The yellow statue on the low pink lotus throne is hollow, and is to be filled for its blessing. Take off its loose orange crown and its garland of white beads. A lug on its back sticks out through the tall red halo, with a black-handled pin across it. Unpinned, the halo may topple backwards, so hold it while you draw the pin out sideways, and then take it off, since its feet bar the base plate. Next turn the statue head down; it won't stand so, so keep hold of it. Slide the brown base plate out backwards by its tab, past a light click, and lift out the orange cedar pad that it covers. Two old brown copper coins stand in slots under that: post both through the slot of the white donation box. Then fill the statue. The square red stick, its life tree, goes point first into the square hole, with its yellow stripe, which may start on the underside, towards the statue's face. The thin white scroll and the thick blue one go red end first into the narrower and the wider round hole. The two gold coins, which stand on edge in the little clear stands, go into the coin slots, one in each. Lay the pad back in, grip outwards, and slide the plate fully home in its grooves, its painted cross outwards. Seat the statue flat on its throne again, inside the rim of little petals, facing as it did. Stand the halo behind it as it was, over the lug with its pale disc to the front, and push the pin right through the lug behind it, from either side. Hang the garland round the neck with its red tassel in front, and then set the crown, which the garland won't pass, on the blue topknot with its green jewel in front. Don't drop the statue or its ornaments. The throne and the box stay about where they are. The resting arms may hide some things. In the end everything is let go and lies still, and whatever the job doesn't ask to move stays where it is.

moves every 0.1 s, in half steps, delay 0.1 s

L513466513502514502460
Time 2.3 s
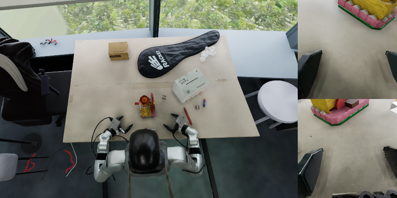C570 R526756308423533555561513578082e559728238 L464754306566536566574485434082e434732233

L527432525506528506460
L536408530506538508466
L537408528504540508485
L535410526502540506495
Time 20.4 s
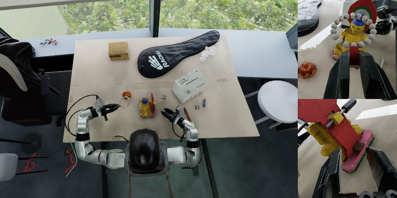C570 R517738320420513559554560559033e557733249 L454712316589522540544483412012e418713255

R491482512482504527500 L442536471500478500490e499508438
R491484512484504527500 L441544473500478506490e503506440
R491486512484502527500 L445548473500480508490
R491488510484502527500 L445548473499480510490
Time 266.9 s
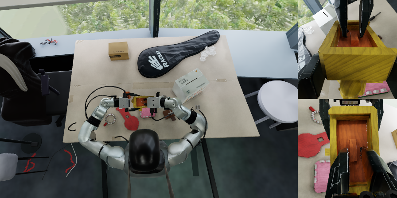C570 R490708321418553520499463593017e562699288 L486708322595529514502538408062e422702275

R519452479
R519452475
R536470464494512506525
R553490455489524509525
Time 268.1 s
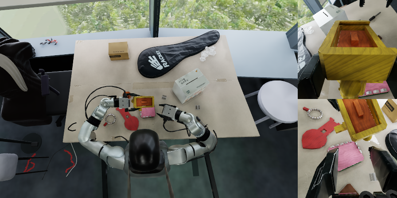C570 R511711312422547542536478591041e572709266 L486708322595529514502538408062e422702275

R542550506498528506500
R540554504496526506500e500526430
R538554502498526504500e498520426
R538558500498528506500
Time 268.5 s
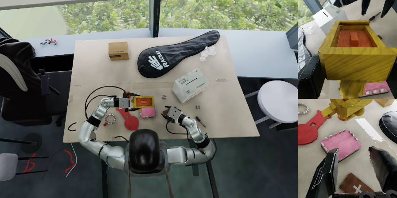C570 R518721313429545554552483584041e571716254 L486708322595529514502538408062e422702275

R530552498498524506500
R531556492496524504500
R533564486494526506500
R527556485494522506500
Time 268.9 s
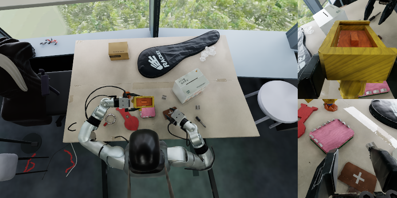C570 R525731313437543565567488573041e568719243 L486708322595529514502538408062e422702275

R529554482496524506500e481496439
R531560476494528508500e476492433
R523550475494522508500
R519540473496522508500
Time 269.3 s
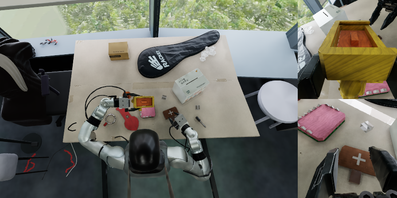C570 R532740311448543574580493560041e564720232 L486708322595529514502538408062e422702275

R520542467494522508500
R520544463494524508500
R507526476496512504500
R503518476496508504500
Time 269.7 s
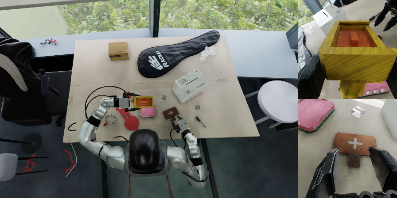C570 R537746307458543580588497548041e558720224 L486708322595529514502538408062e422702275

R504518472496508506500
R506520470496510506500
R501516474496508506500e491480477
R499514478496506504500e497480482
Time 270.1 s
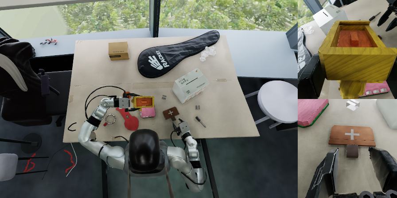C570 R539749304462543582591498542041e555719221 L486708322595529514502538408062e422702275

R497514478496504506500
R497510480498506508500
R497512478496506506500
R497510478496504506500
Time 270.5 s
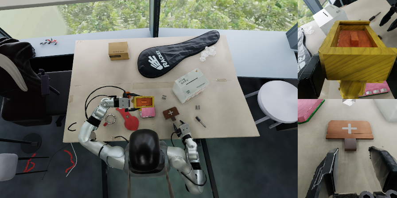C570 R540750303465543584592500538041e555718219 L486708322595529514502538408062e422702275

R495508484
R491504485
R489502487
R489502487
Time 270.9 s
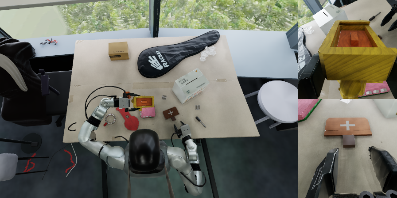C570 R541751302467543584593501537041e554718218 L486708322595529514502538408062e422702275

R489502489
R489502489
R490500491
R494500496
R496498498
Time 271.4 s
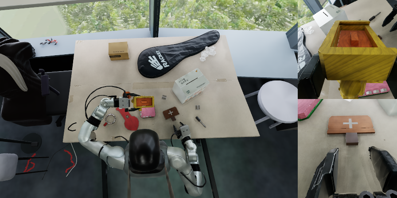C570 R540751301466543583593502537041e553717218 L486708322595529514502538408062e422702275

hold
hold
hold
hold
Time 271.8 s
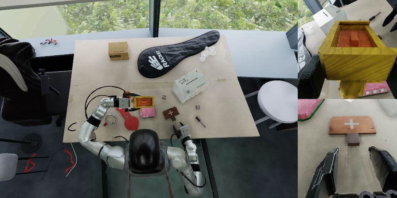C570 R540751301465543583593502538041e554719220 L486708322595529514502538408062e422702275

R495516524
R490532545
R489540551
R494544538494502496500
R497532526496502496500
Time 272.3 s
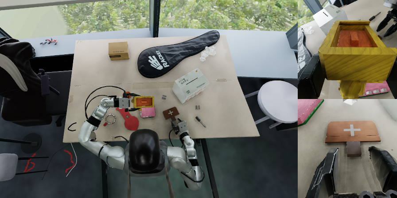C570 R537755309464542583592503538041e554724224 L486708322595529514502538408062e422702275

R497526518
R500514508
R500508504
R502500504
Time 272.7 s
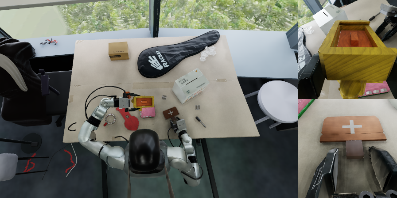C570 R537759310465544583593503537041e554726227 L486708322595529514502538408062e422702275

R502500504
R502500504500500498460
R502500504500500498460
R502500504500500500473
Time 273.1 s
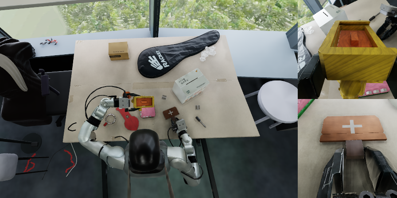C570 R537759310465544583593503537022e554726227 L486708322595529514502538408062e422702275

R502500502500500500478
R502500500500500500478
R502500500500500500478
R502482500
R502464500
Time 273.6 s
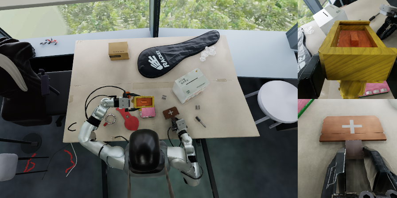C570 R537759311466544583593502537022e555726227 L486708322595529514502538408062e422702275

R498434502
R496414502
R496436500
R496468498
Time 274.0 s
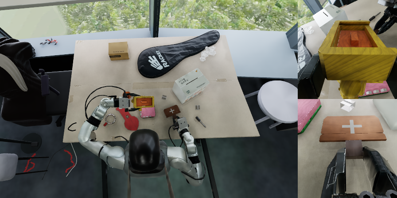C570 R537747311466544583593502538022e557724227 L486708322595529514502538408062e422702275

R498492498
R498496500
R498496500
R498496500
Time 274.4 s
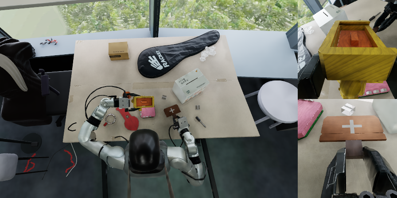C570 R537747311466544583593502537022e558723227 L486708322595529514502538408062e422702275

R498496500
hold
hold
hold
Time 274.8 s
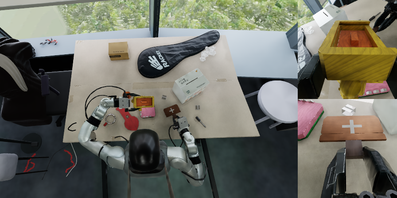C570 R537746311465544583593502537022e558723227 L486708322595529514502538408062e422702275

hold
R496486506506498506490 L528486502498492500490
R493474510509496513490 L554474501498482498490
R491468514511494517490 L566468498496482498490
R491466516511492519490 L569490512498478498490
R491462518511492519490 L568508532500472500490
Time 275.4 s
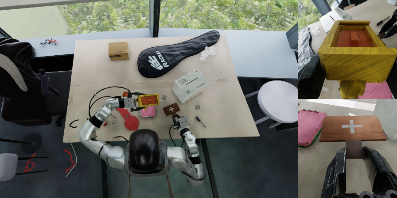C570 R536741312460536584591507541022e558724228 L496703323593527524513539409062e424701278

R493468514509494517490 L552518533500474502490
R493468514509494517490 L542522546504472502490
R493466514511492519490e511498513 L537526560506470500490
R493468514511492517490e513496513 L533522558506472500490
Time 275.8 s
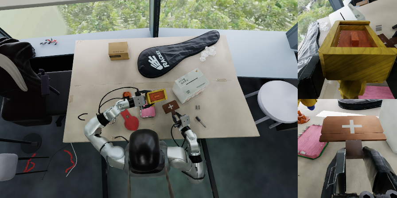C570 R534735315453527584588514545022e559725230 L506707330589526538527538412062e430703285

R493468514511492517490 L522518569506470502490
R491466516511494519490 L520516575508470502490
R493466516511494517490 L522512573508474500490
R491462516511492521490 L507508548508482502490
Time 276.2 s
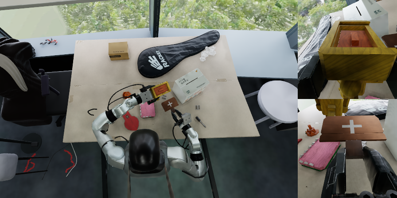C570 R532730317447517583585519550022e560725233 L511711341581525553542539418062e437705290

R491456518513492523490 L499500524506490502490
R493468514509494517490 L502494506506498502490
R495472514509494515490 L504492502
R495474514509494515490 L506492500
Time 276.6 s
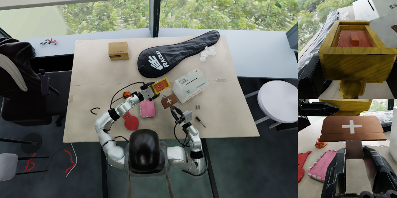C570 R530724319443506582580525555022e560727236 L510712344578526557545539420062e439706291

R493470516511494517490 L506490498506502500490
R493480516505496512490 L506492498
R491488516504498506490 L504494498
R489496515 L502496498
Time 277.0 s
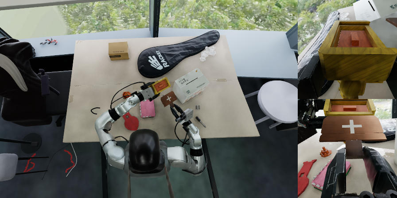C570 R529719322441498580577527558022e560728239 L510711344578525557545541421062e439706291

R493500510
R493502512
R493502514
R491502516
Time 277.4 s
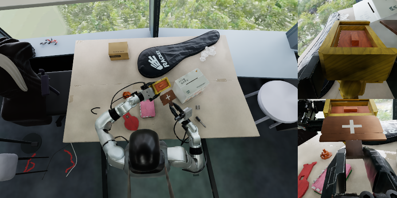C570 R528719323441497580577528558022e560729241 L511711344579524557545542421062e439706291

R493504512
R496504506
R498502504
hold
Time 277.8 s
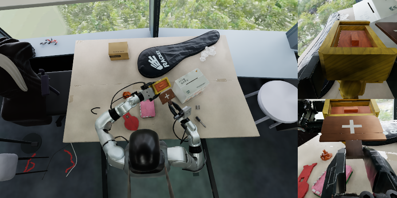C570 R527719324441497580577528558022e560730243 L511711344579524557544542421062e439706291

hold
hold
hold
hold
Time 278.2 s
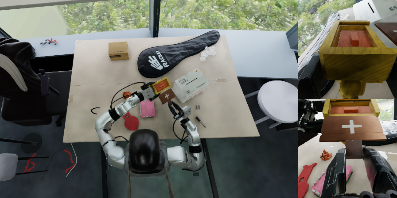C570 R527719325440497580577528558022e560730243 L511711344579524557544542421062e439706291

hold
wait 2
R500496504498500498490
R500492508496502496490
R497490510
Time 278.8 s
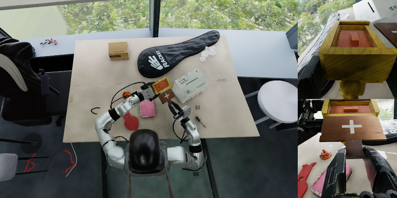C570 R527719326441500581578527557022e560729245 L511711344579524557545542421062e439706291

R493488510
R496494508
R496498504
R496504500
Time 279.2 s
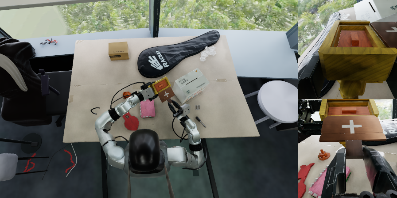C570 R526718327441501581578527557022e561729246 L510711344578524557545542421062e439706291

R498506500
R498506500
R500506500502500502490
R500504502
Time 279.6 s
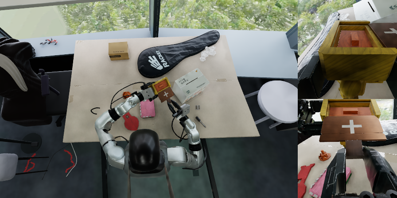C570 R525718327441499581578527557022e560730246 L510711344578525557545542421062e439706291

R498504502
R498502504502502502490
R496500506
R495496510
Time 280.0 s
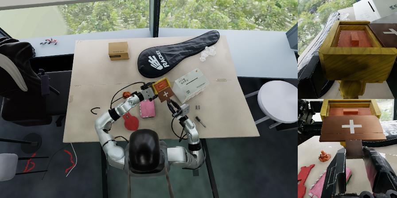C570 R525719328441498581577527557022e560730247 L510711344578525557545541421062e439706291

R495494510
R498496508
hold
hold
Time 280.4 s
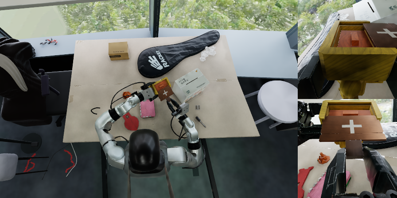C570 R525718329441498581578526557022e560731248 L511711344578525557545541421062e439706291

hold
hold
R493494510
R487488521
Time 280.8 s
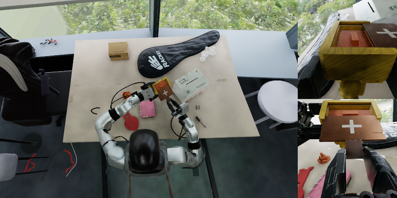C570 R524718330441498581578526557022e560731250 L511711344578525557545541421062e439706291

R484486527
R485486525
R489490519
R491492516
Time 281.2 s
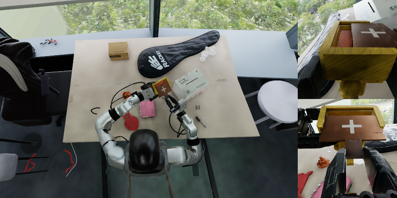C570 R522715334441498581578526557022e560731255 L510711344578524557545542421062e439706291

R493492514
R493492514
R493494510
R493494510
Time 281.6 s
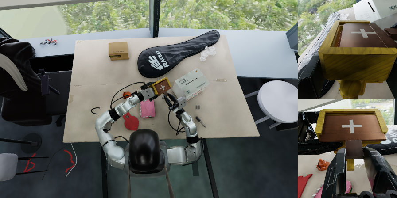C570 R521714336441498581578527557022e559731258 L510711344578525557545542421062e439706291

R493492512
R493492512
R496494508
R498496504
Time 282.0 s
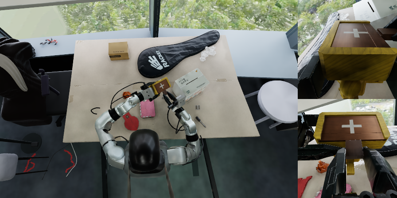C570 R519713338441498581578527557022e559731260 L510711344578525557545542421062e439706291

hold
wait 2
R500498500500500500519
R500498500500500500519
R500498500500500500515
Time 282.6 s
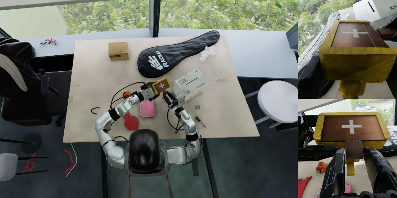C570 R519713338441498581578527557037e559731261 L510711344579525557544541420062e439706291

hold
hold
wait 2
R511498487
R522498471
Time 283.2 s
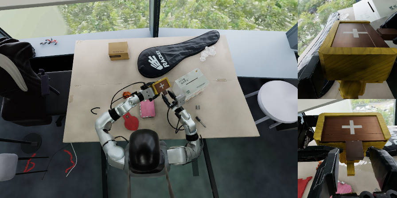C570 R520713338442499581578527557039e559730259 L510711344578525557545541421062e439706291

R528498461
R528496459
R513496475511500487500 L491498510488494495490
R501496488519502473500 L481498521475488489490
